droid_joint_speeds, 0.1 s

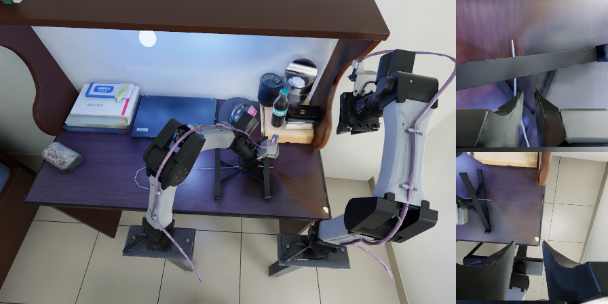R joints -11 83 103 -82 -8 -13, 277 -291 298, 47 5 -88, 7 -100 -2, 40. L joints -37 113 70 -24 35 49, 281 -58 30, -10 -65 -75, -100 8 6, 16. Camera -152 29 854, 52 2 -86, 5 -100 1

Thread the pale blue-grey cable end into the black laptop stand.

[-0.10, -0.20, -0.96, 0.55, -0.85, -1.29, 0.75, 0.24, -0.51, 0.34, -1.04, 0.08, 0.29, 0.81]
